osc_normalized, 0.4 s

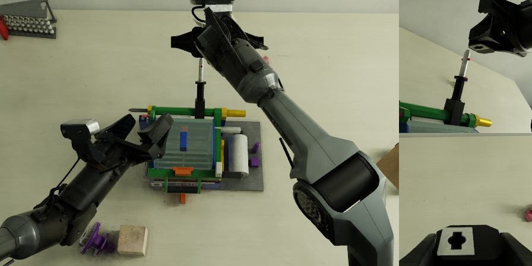R 499 -53 197, 61 -3 -79, -1 -100 3, 45. L 320 74 199, 84 -51 -17, -29 -70 65, 99. Camera 3 2 849, 42 -3 -91, 0 -100 4

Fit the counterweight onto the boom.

[-0.047, 0.031, -0.046, 0.020, -0.010, -0.016, 1.00, 0.000, 0.000, 0.000, 0.000, 0.000, 0.000, -0.99]
